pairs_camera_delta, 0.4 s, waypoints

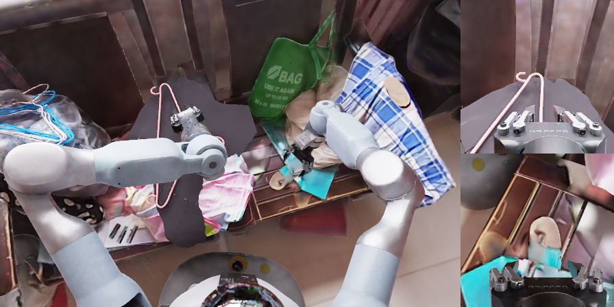R 229 57 1317, -21 56 80, -64 -70 32, 77. L -152 -138 1072, -33 -48 81, 90 -43 11, 30. Camera 1319, 0 -30 -95

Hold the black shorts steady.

R: position x=-3 y=+5 z=+12 rotation rx=+0.1 ry=+0.0 rz=+0.1 grip=+1 | L: position x=+4 y=-6 z=+5 rotation rx=+0.2 ry=-1.7 rz=-3.5 grip=-1
